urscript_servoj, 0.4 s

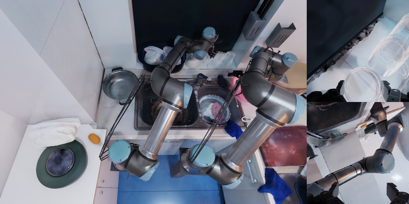R joints -122 -133 -62 -169 138 -160, 442 -418 242, -16 99 5, -90 -16 39, 87. L joints -116 -151 -34 -60 83 -165, 791 -361 86, 32 -29 -90, -68 -73 0, 68. Camera -168 42 1004, 48 1 -87, 4 -100 1
servoj([-2.1363, -2.3134, -1.0862, -2.9530, 2.4124, -2.7894]) # right
rq_move(1) # right
servoj([-2.0270, -2.6396, -0.5929, -1.0482, 1.4521, -2.8785]) # left
rq_move(57) # left

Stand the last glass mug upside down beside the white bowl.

rq_move(0) # right
servoj([-2.0269, -2.6421, -0.6044, -1.0379, 1.4519, -2.8787]) # left
rq_move(176) # left
